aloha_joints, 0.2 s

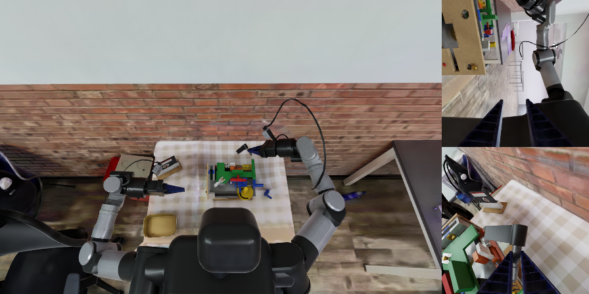R joints -63 -59 44 -58 49 -67 45, 523 -155 265, 26 83 -50, 73 -50 -46, 12. L joints -10 58 3 -97 140 83 86, 300 164 328, 4 -99 -11, -4 -11 99, 30. Camera 25 -4 1296, 45 0 -89, -1 -100 0
[-0.172, 1.005, 0.049, -1.686, 2.436, 1.446, 1.505, 0.29, -1.105, -1.023, 0.772, -1.012, 0.857, -1.173, 0.783, 0.12]

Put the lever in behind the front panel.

[-0.172, 1.005, 0.049, -1.686, 2.436, 1.446, 1.505, 0.28, -1.119, -1.036, 0.772, -1.045, 0.856, -1.185, 0.806, 0.00]
